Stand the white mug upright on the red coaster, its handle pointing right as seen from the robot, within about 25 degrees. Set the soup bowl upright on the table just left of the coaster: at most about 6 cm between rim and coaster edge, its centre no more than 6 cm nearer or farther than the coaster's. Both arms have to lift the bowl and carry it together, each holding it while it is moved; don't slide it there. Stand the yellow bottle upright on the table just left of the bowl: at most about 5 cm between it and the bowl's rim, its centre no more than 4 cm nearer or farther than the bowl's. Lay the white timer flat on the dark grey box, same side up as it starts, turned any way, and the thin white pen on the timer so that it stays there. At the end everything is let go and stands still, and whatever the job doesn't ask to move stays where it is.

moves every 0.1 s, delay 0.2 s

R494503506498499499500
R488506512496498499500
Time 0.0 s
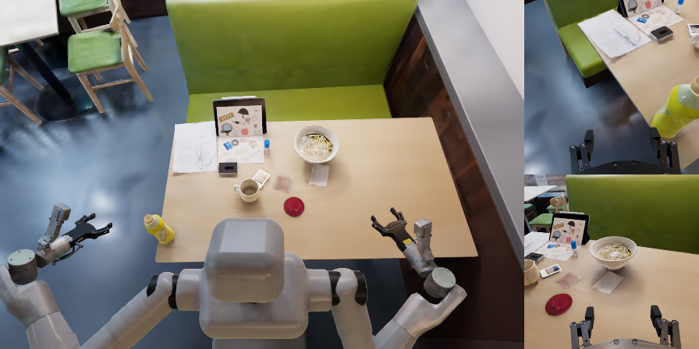C563 R602746341462527589592501539071e577750226 L357753333536559572590499456070e383719224

R475510524493495498500e525487502
R466514533490493497500e536486510
R456519536487490496500
R454518540487489495500
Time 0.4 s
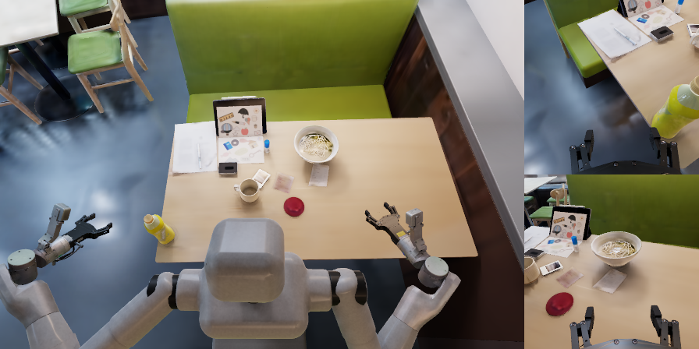C563 R592752351458538582590504544071e586748231 L357753333536559572590499456070e383719224

R452515541487488495494
R452514540487488495494
R453513539487487495491
R453513539487486494494
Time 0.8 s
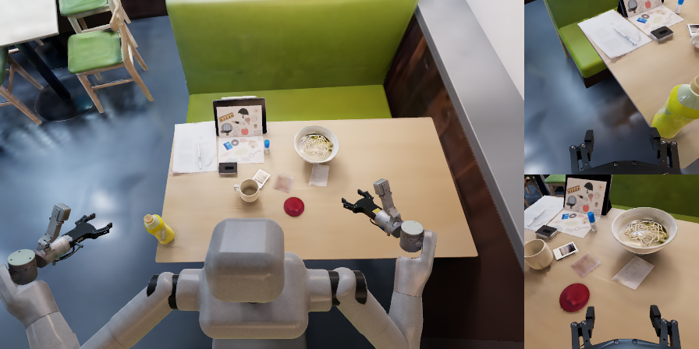C563 R573760367449557565583511555065e603744250 L357753333536559572590499456070e383719224

R454512540488486494489
R455510540488486494492
R455507539489487492488e502478590
R451506541489487492492e485484593
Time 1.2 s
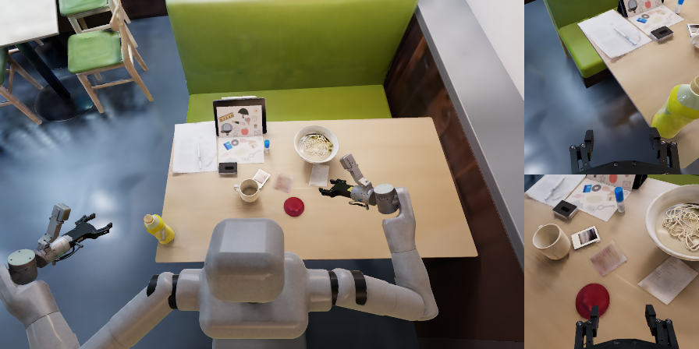C563 R554769380443571540572520567053e612738279 L357753333536559572590499456070e383719224

R443508538488488489490e470490594
R435508536488489488493e466470595
R429505528490491486493e466444589
R436507523491495482495e458426582
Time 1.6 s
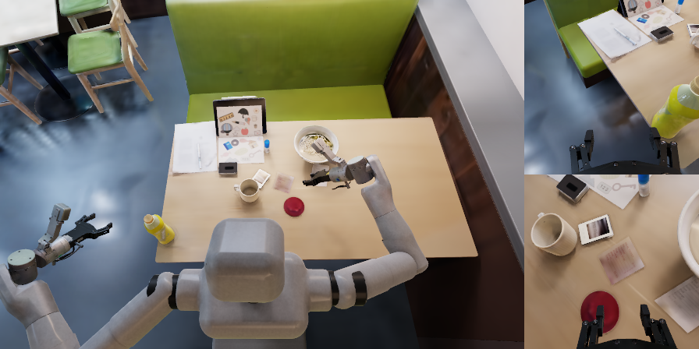C563 R533777390446583518564526572042e606729309 L357753333536559572590499456070e383719224

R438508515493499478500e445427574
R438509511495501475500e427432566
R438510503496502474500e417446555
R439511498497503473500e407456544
